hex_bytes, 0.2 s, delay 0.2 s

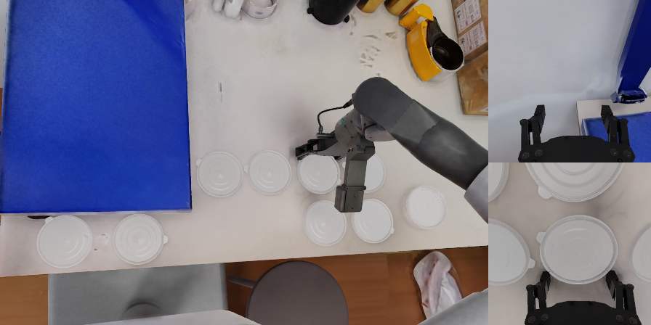R 342 827 231, 0 100 0, -100 0 -5, 72. L -278 601 405, 3 28 96, 100 0 -3, 72. Camera 840, 21 95 24, 98 -22 0

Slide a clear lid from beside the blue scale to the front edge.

7E57FD7E8800800800000800800800800800800000
